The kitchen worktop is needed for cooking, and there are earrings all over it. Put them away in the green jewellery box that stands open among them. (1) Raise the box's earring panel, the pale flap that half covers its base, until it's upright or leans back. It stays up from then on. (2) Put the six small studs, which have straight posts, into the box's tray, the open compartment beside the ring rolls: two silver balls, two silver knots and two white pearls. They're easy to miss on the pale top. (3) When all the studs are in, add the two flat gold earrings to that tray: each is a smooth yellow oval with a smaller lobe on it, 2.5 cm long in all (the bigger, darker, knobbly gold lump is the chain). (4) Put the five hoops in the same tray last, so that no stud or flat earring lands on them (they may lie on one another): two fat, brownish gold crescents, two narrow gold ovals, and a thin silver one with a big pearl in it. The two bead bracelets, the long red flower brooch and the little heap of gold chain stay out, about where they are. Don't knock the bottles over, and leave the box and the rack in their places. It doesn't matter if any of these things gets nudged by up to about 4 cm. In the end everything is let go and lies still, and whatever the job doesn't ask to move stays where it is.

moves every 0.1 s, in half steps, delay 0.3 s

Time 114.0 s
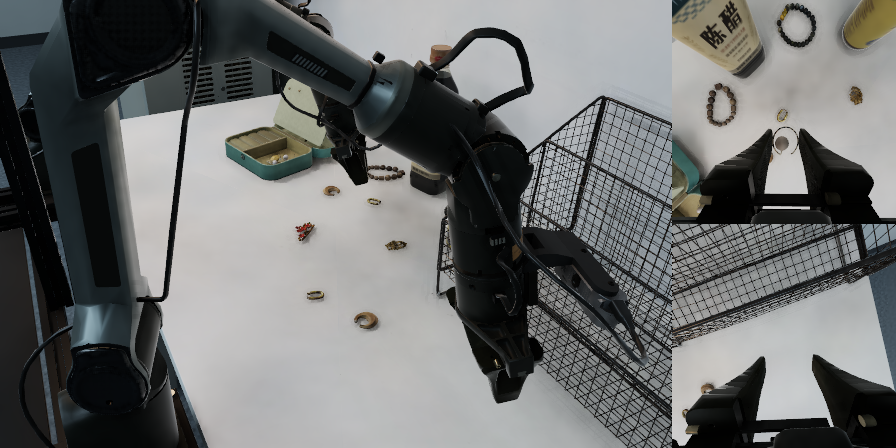C532 R537607359519598503514500401059 L508614472531595497494499400031

L447478551492466500500
L447482551492466500500
L445484554494466502500
L445486554492464502500
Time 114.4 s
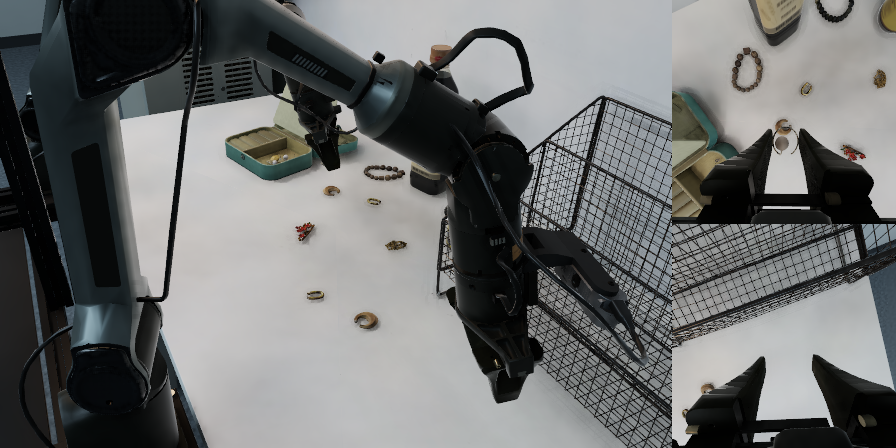C532 R537607359519598503514500401059 L495612482527596500511497401031

L445486554492464502500
L443490555492462502500
L441492553492462502500
L440500549493460504500
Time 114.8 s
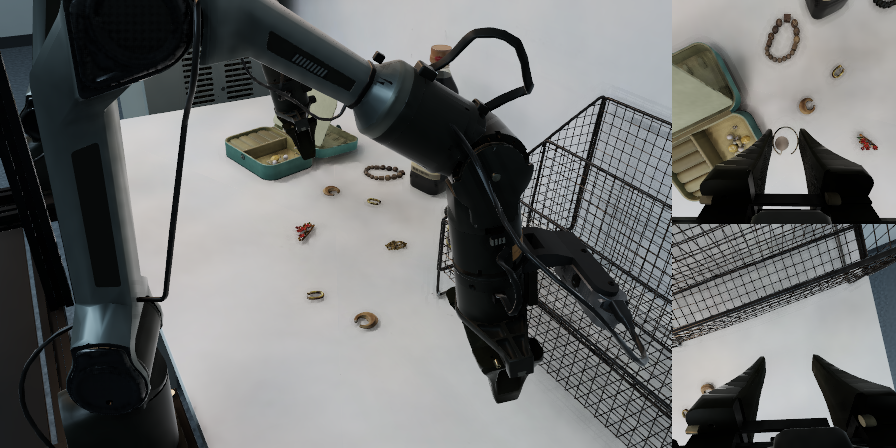C532 R537607359519598503514500401059 L484612491523597502529495404031

L442508549493460504500
L455526538494464502500
L470540532496470501500
L493538519497480497500
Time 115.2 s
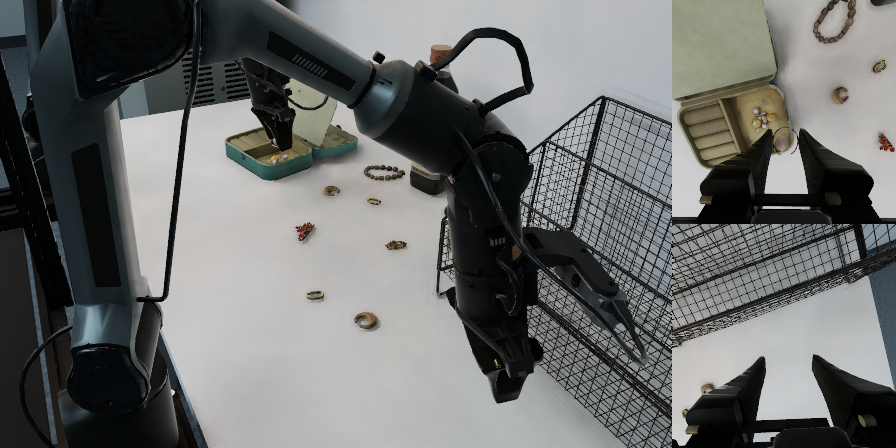C532 R537607359519598503514500401059 L472613499518598503548494413031

L507534510498490494500
L512520505498494494514
L514506504500496494510
L512498505
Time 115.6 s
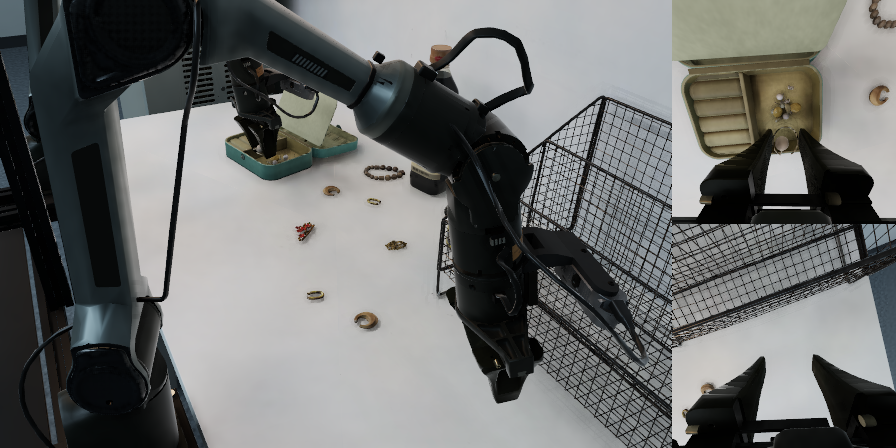C532 R537607359519598503514500401059 L467620503515599504558495419031

L511496503
L511496503
L511496503
L513468502499500498500
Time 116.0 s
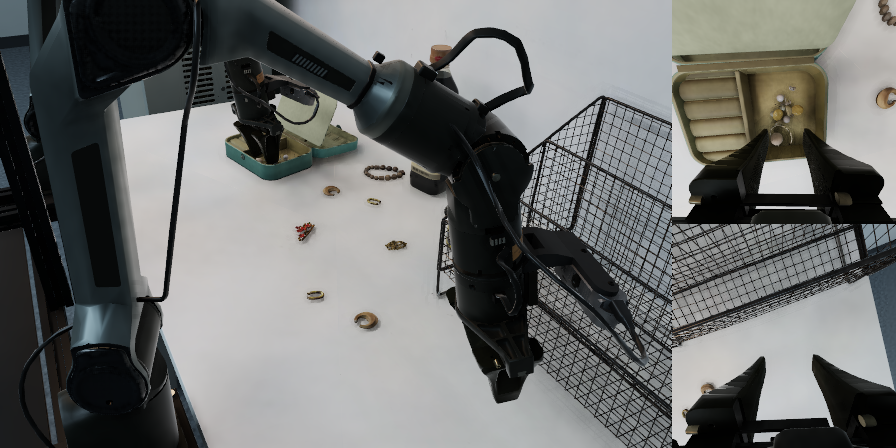C532 R537607359519598503514500401059 L467621503515599504559494419041

L513442502500504500500
L530428489499514502500
L545424476499522504500
L561446461502530506500
L568470448502534508500
L571494445501536510500
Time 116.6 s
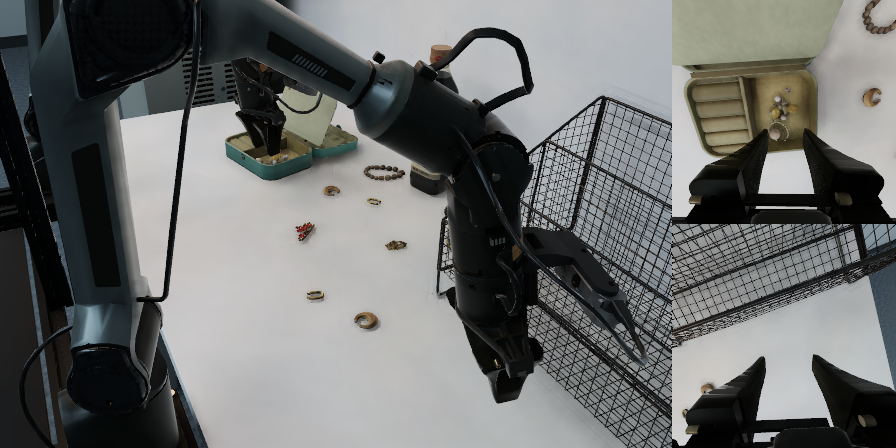C532 R537607359519598503514500401059 L470614502513599502555494417041

L572502447500534508500
L572506449500534506505
L563508452500530506505
L548504465501522504500
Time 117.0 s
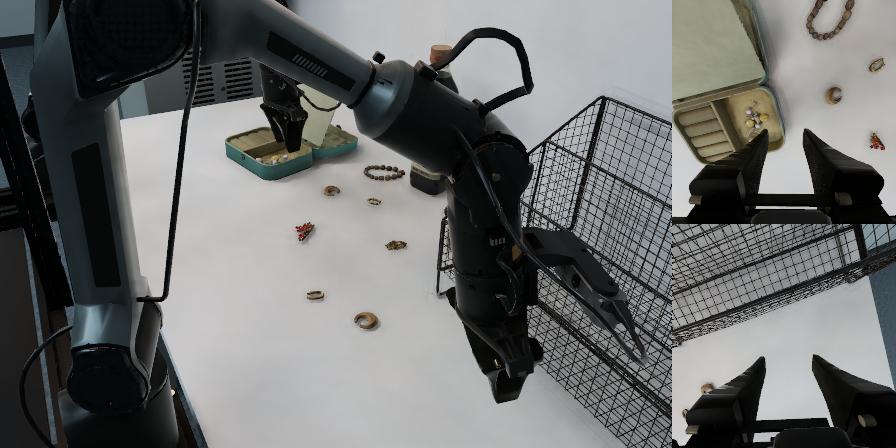C532 R537607359519598503514500401059 L481612493508600500539496408041

L541504469501518504500
L538502474501516504500
L537500476501514502500
L532498480501514502500
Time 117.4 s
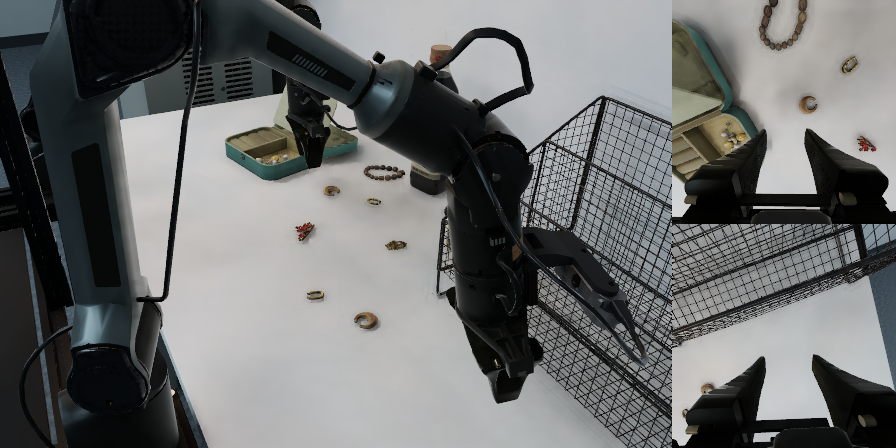C532 R537607359519598503514500401059 L489615487504600498527497404046

L526496484502512499500
L525496486502510499500
L523494487502508499500
L523494487500508500500
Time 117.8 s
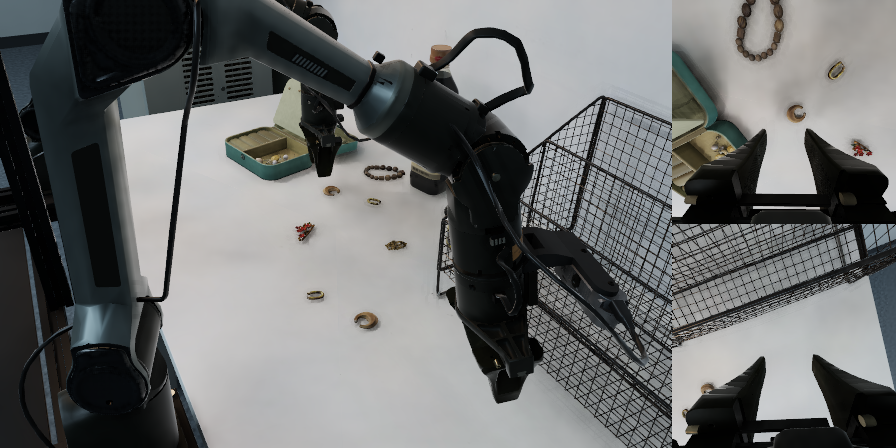C532 R537607359519598503514500401059 L493617483501600498521498402046

L521494487500508500500
L519494488501508498500
L514492492501506498500
L511490495
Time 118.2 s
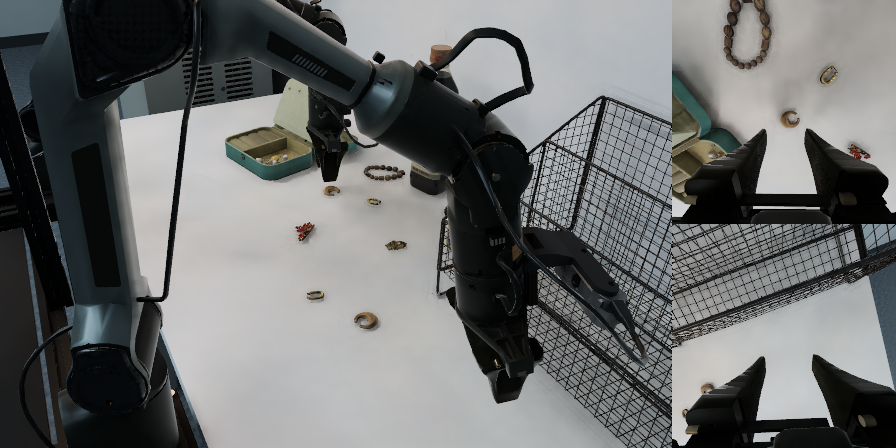C532 R537607359519598503514500401059 L496618482500600498517498402046

L511488497
L512488498
L510488499
L510488497
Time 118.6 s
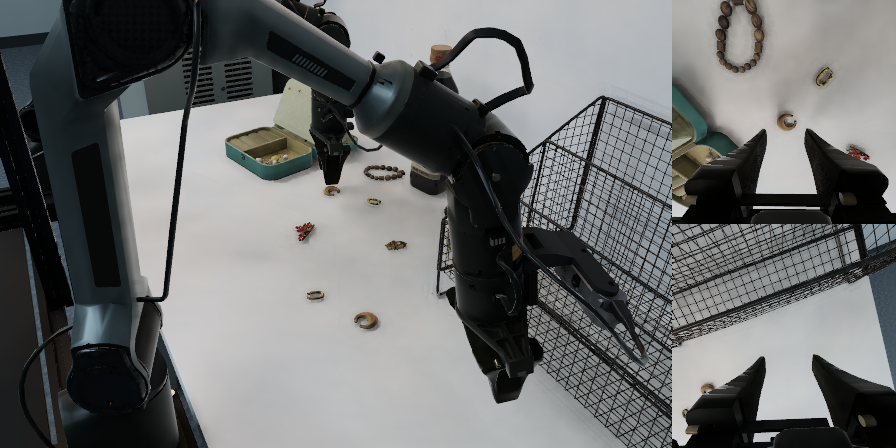C532 R537607359519598503514500401059 L496619481499600498516499401046

L510488497
L510488497
L510488497
L510488497
L508490498
L504494499
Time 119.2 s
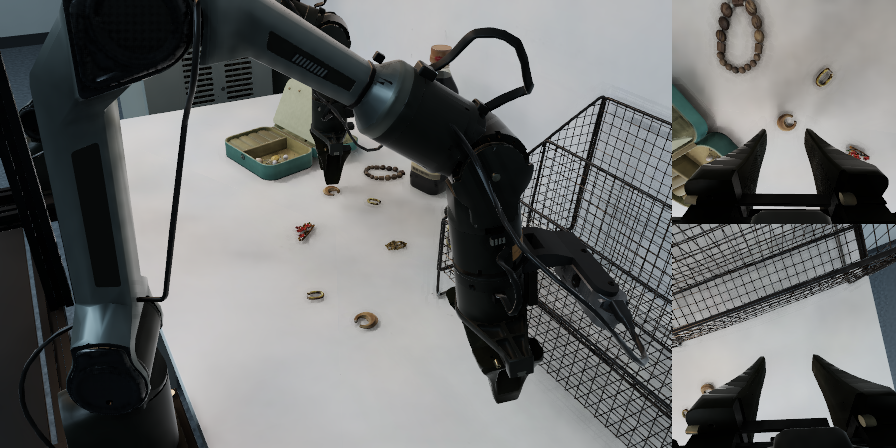C532 R537607359519598503514500401059 L496618481499600499516499401046

hold
hold
hold
L501516502
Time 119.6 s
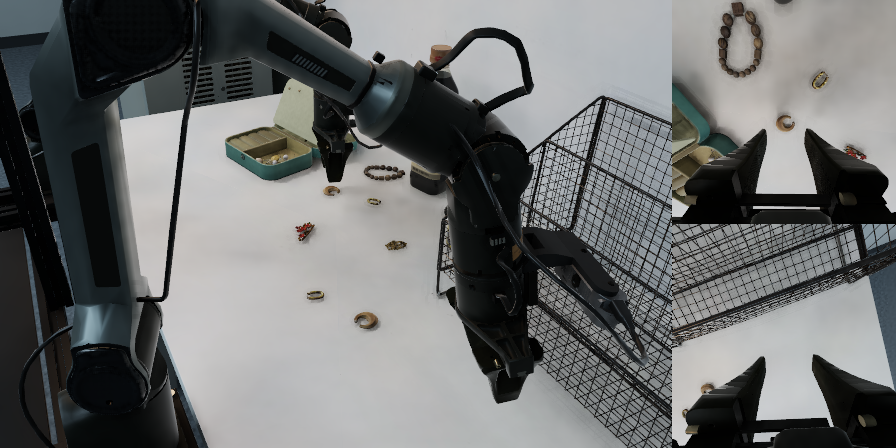C532 R537607359519598503514500401059 L497617481500600499515499401046

L501532502
L501532502
L499538502
L499538502
L501536502
L501528502
L501524502
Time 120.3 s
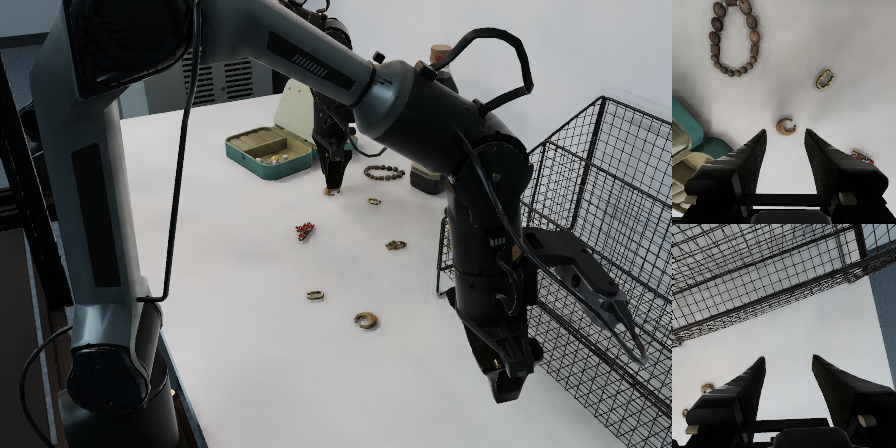C532 R537607359519598503514500401059 L497622481499600499514499401046

L500524500
L498526501
L498522501
L498518501498498501495
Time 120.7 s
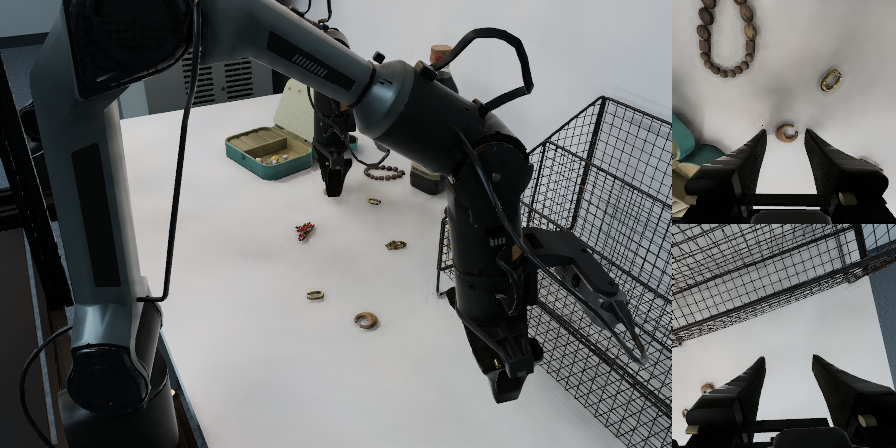C532 R537607359519598503514500401059 L497625481500600499514499401046

L500516500498498499495
L500514500499498498492
L499512502500498500492
L496510501500498500492
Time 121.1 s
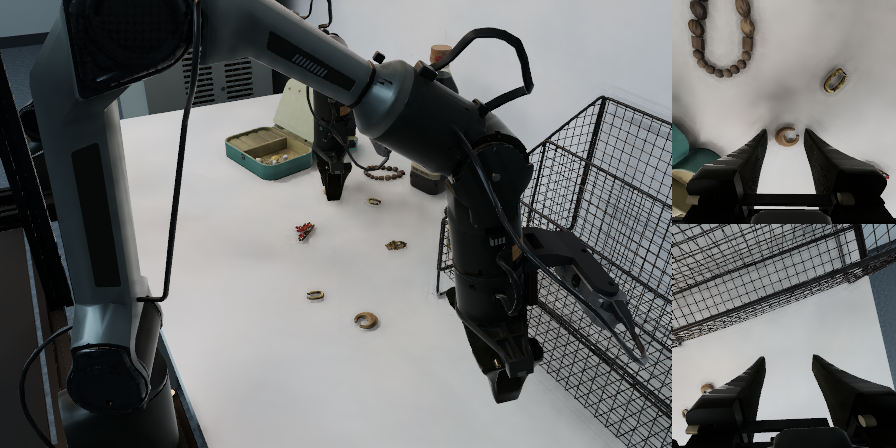C532 R537607359519598503514500401059 L497626481500600499514499401041

L496508501498498501492
L496508501498498501492
L496508501498498501492
L496510501499498502492
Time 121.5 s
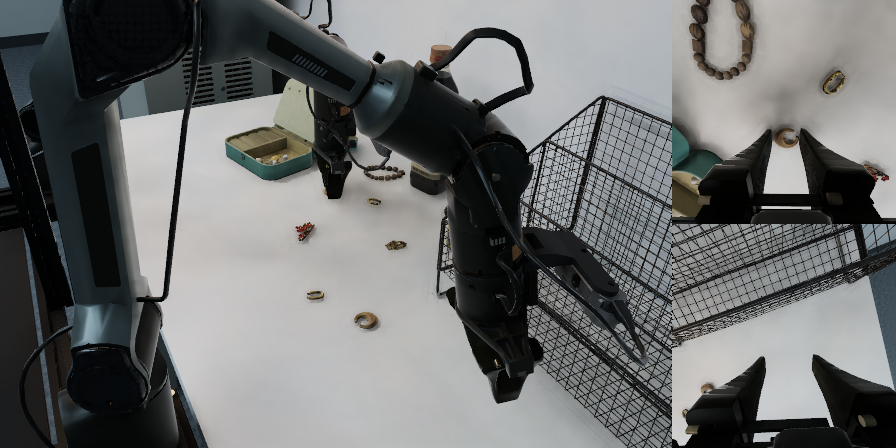C532 R537607359519598503514500401059 L497626481500600499514499401030

L496510501499498502495
L496508501500498500506
L497508503
L497510503
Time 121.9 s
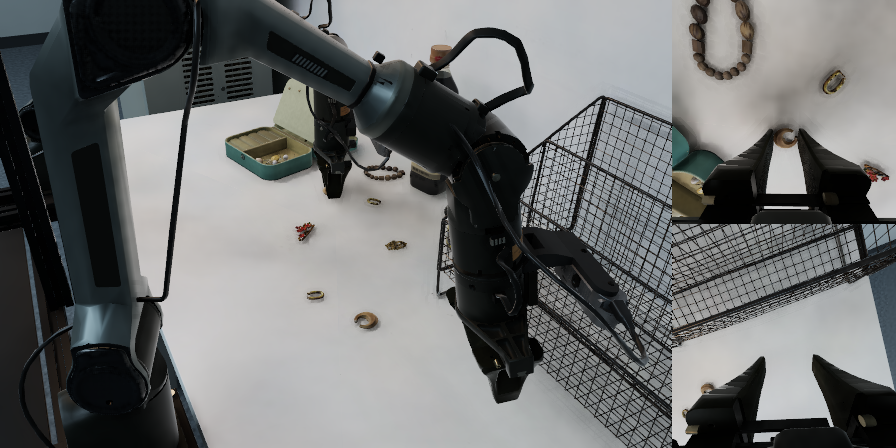C532 R537607359519598503514500401059 L497626481500600499514499401029

L496510501
L496508501
L496508501
L496510501
L496508501
L496508501
L494476502498514501500
L494444502500530500500
L487428512500542500500
L482418524501546498500
L468436541501546498500
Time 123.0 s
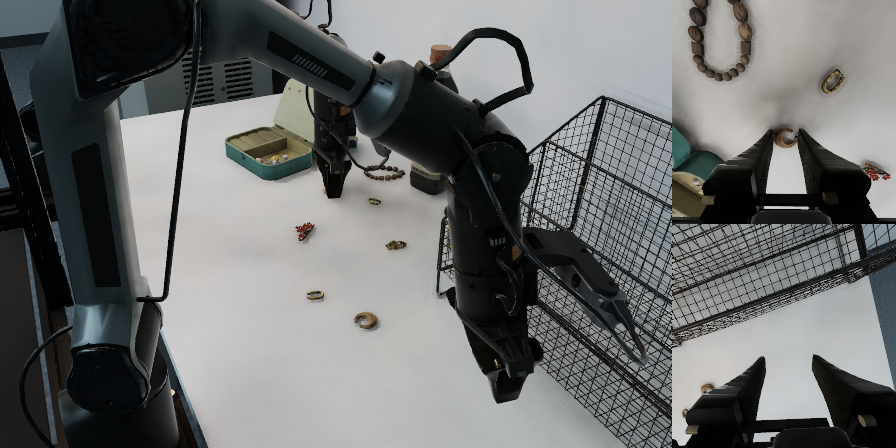C532 R537607359519598503514500401059 L497625481500600499507499400029

L456454555501544498500
L442474563502540499500
L440486566500540500500
L442492565499538498500
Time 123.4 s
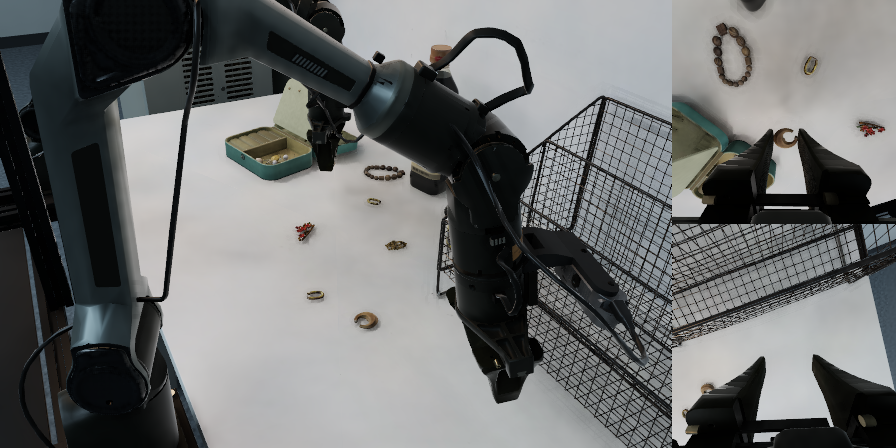C532 R537607359519598503514500401059 L494614485501600499483500402029

L446494564501538496500
L449504561501538496500
L451514559501538496500
L465536544501538496500
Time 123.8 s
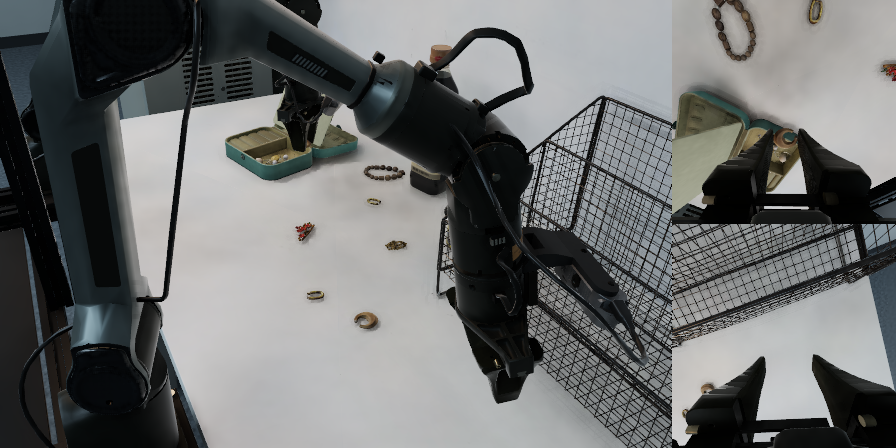C532 R537607359519598503514500401059 L483610497499600500457499410029

L477554528501540496500
L489552514498528494500
L497548505499514496500
L499532502497502497514
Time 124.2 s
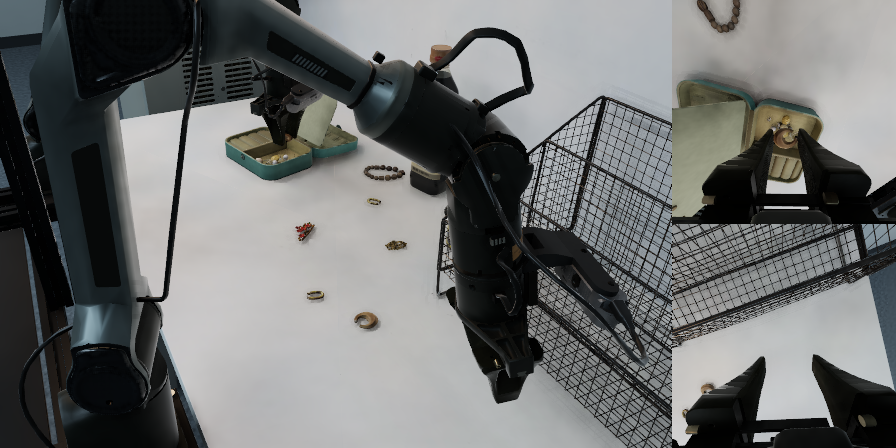C532 R537607359519598503514500401059 L476614505500600501437500422029

L498520501498498499510
L498512501
L498510501
L498510501
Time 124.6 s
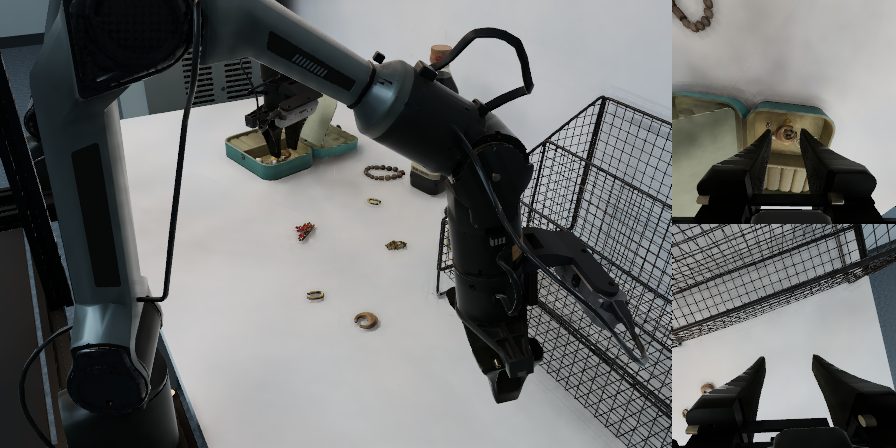C532 R537607359519598503514500401059 L476619505501600500431501428040

L498508501
L499480498
L499454496
L507442475498504499500
L513440452498512499500
L519458430499518498500
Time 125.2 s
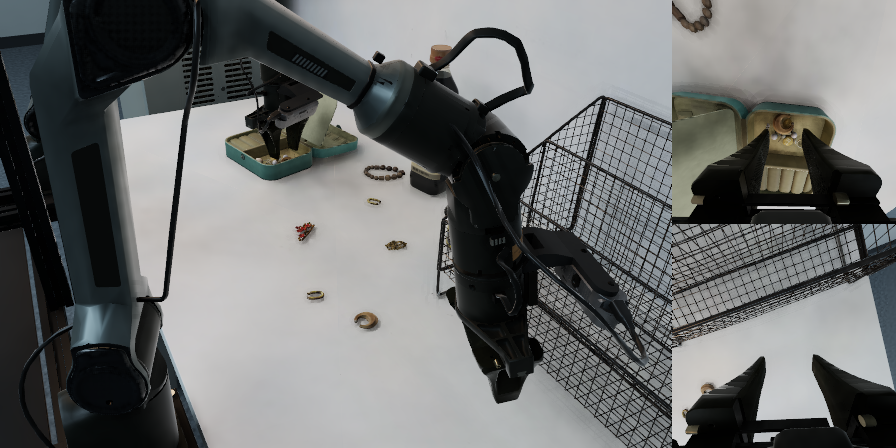C532 R537607359519598503514500401059 L476618505501600500431501428039

L522476418499522498500
L522486418499522498500
L522490420498520499500
L523494418498520501500
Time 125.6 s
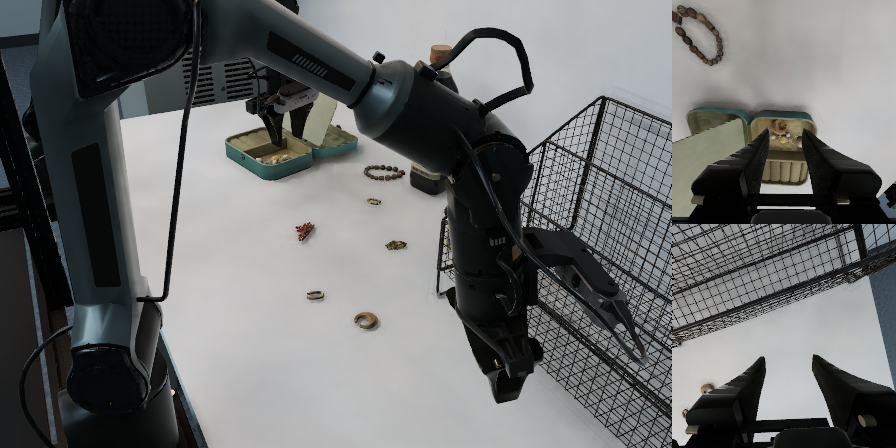C532 R537607359519598503514500401059 L479610496502600500424501435039

L522500420498520501500
L520504419500516500500
L520504419500510500500
L522504420499506498500
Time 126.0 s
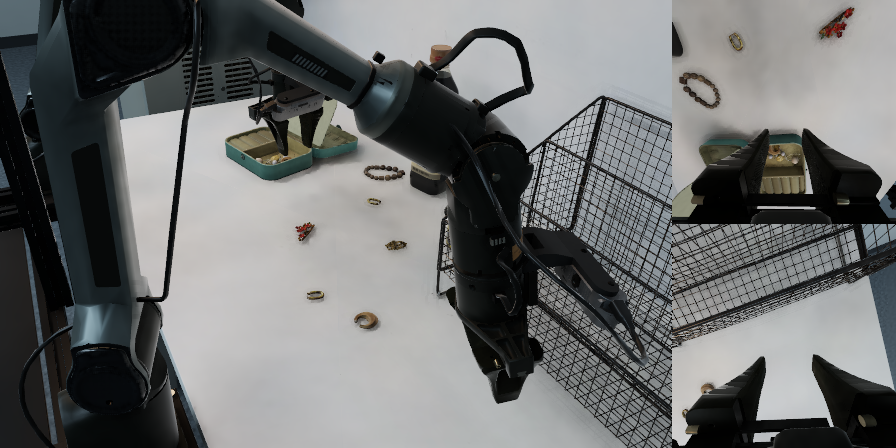C532 R537607359519598503514500401059 L483609482503600499415502447039

L522504420499496496500
L522506420496488495500
L525504422496482493500
L526506421495480491500
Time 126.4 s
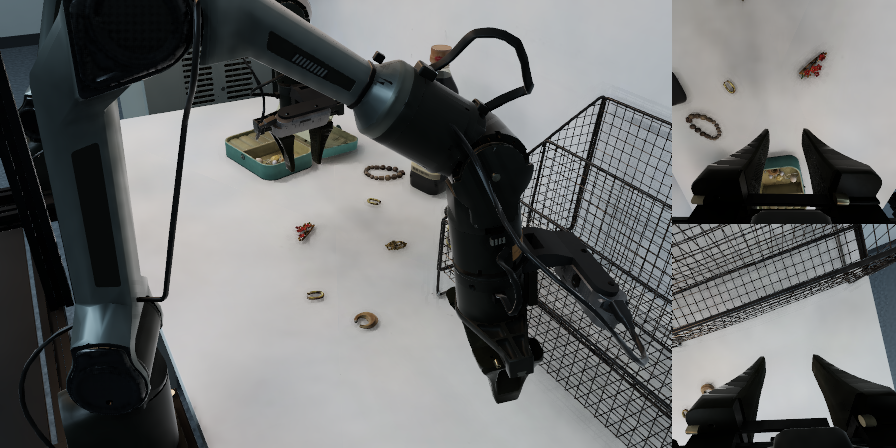C532 R537607359519598503514500401059 L487609469504600499412503453039

L528506419495478489500
L530506420493478490500
L532506419492478488505
L534506417490476488505
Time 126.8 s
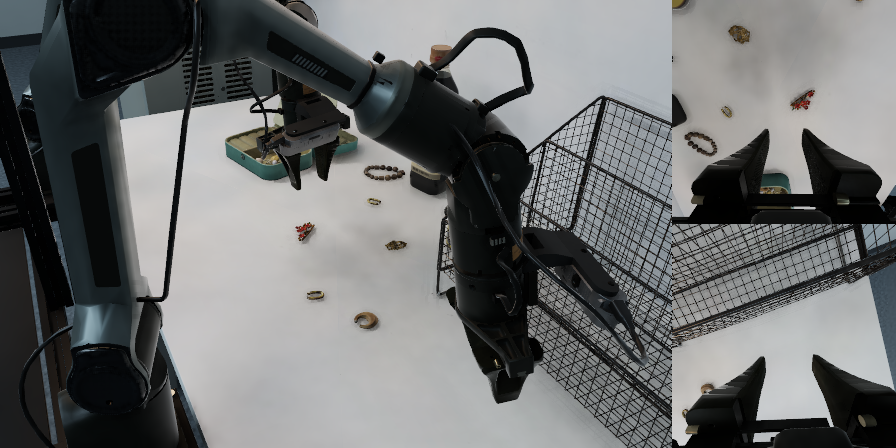C532 R537607359519598503514500401059 L490610457506600498415504447039

L532506419490476488500
L534508417488476489500
L534508417488474489500
L532508417488474489500
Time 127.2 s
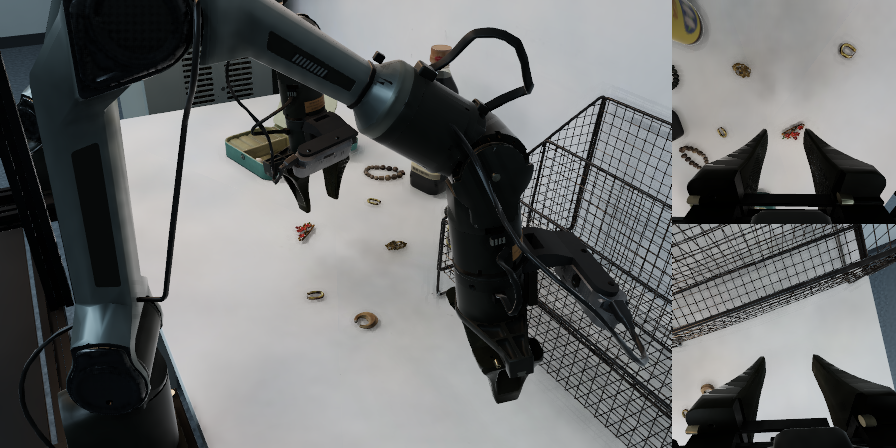C532 R537607359519598503514500401059 L494611442512599496422507438043

L532508417486474489500
L533506415486474489500
L534506417484474490500
L532506417485474492500
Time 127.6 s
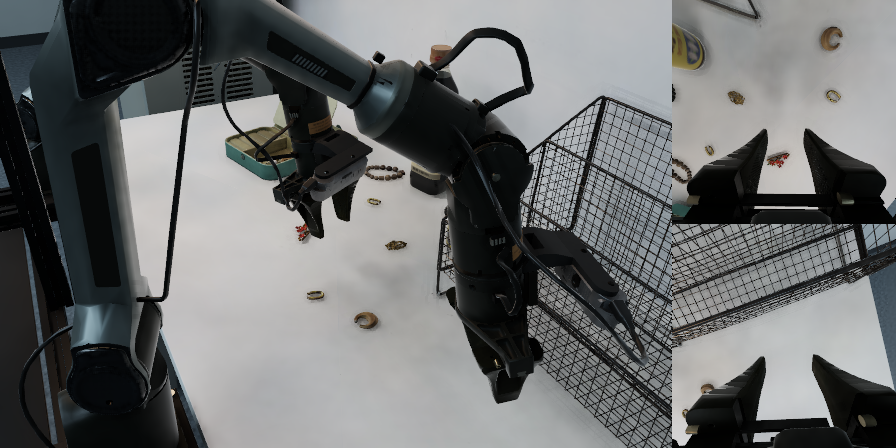C532 R537607359519598503514500401059 L498613428517598493431507428043

L530506420485474492500
L526506425486474494500
L516506447489480497500
L513506459491482498500
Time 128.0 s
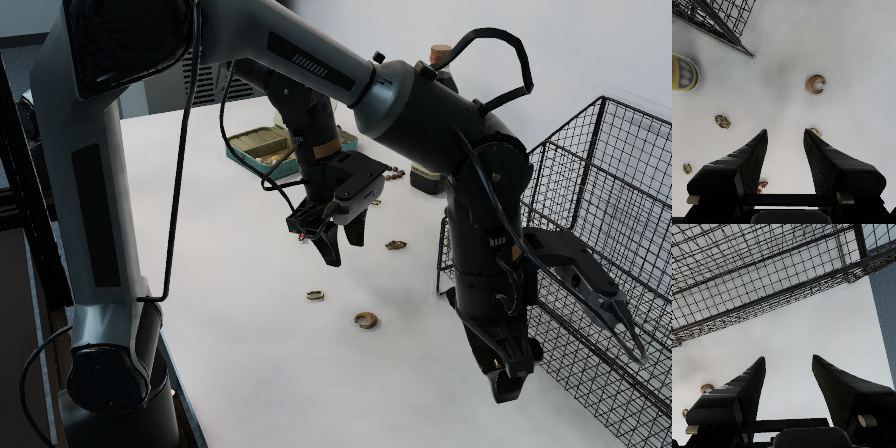C532 R537607359519598503514500401059 L504614414524597489440505420043

L512504465491484498500
L513502467491486498500
L510502470494488500500
L508502477494490500500
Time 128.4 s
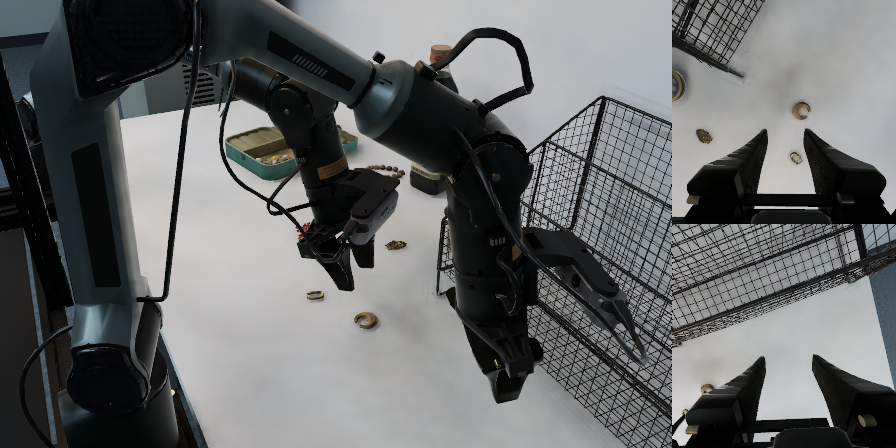C532 R537607359519598503514500401059 L506616405527596487448503415043

L507502481496490499500
L507502483496492499500
L507502483496492499500
L505500482496492499500
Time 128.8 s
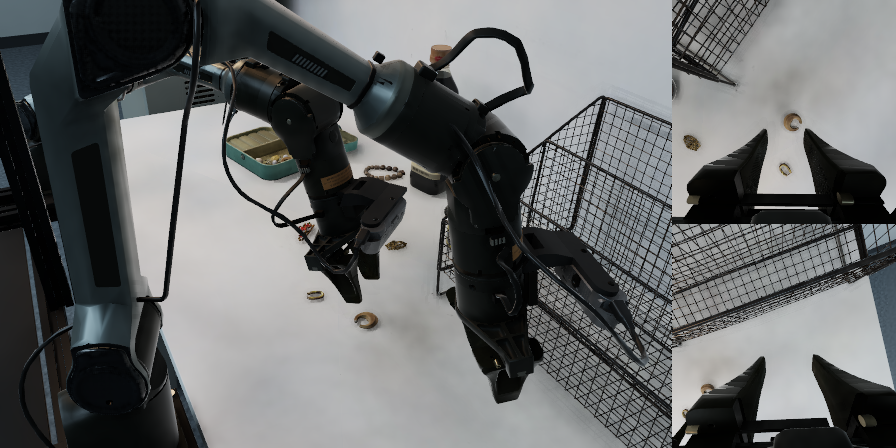C532 R537607359519598503514500401059 L508616401528595486452501412043

L504500486496492499500
L502500491496494501500
L503500495
hold
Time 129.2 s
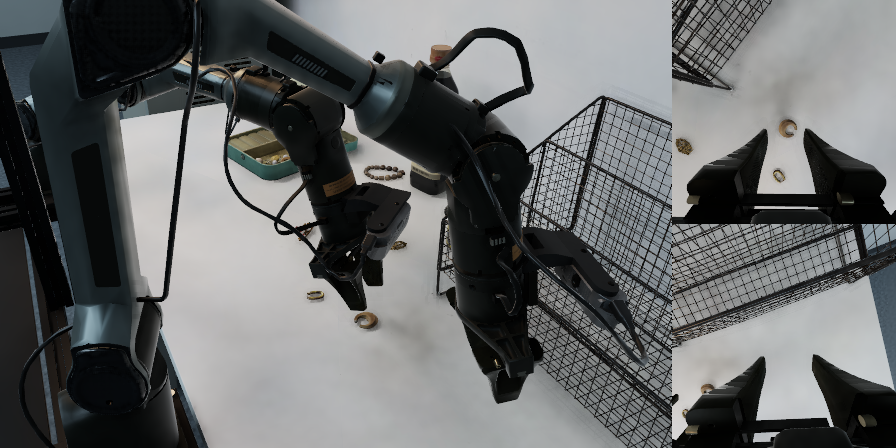C532 R537607359519598503514500401059 L509617398529595485454500411043

hold
hold
hold
L502516499501496502500
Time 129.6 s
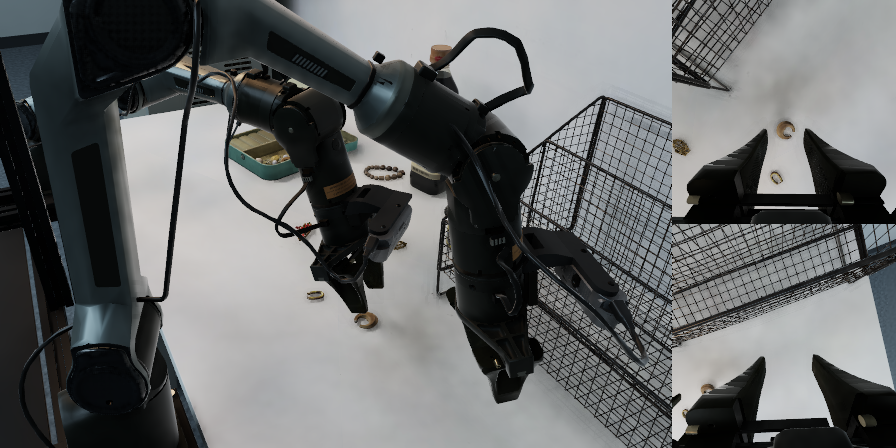C532 R537607359519598503514500401059 L509617398528595485455499411043

L502532499
L500530500503500503500
L500532500
L499532498
